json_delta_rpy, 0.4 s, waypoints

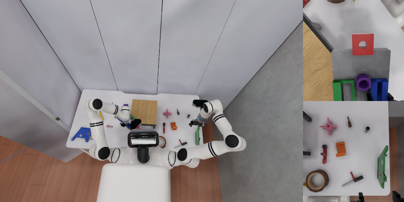R 255 -339 359, 5 2 -100, 3 -100 -2, 55. L 298 172 203, 14 10 -98, -79 62 -5, 28. Camera -178 -48 1465, 48 2 -88, 6 -100 0

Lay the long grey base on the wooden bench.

{"right": {"position": {"x": -0.1, "y": 0.0, "z": -0.1}, "rotation": {"roll": 0.0, "pitch": 0.1, "yaw": -0.1}}, "left": {"position": {"x": 64.9, "y": -85.5, "z": 9.7}, "rotation": {"roll": 3.1, "pitch": -1.7, "yaw": -31.5}, "grip": 0.00}}
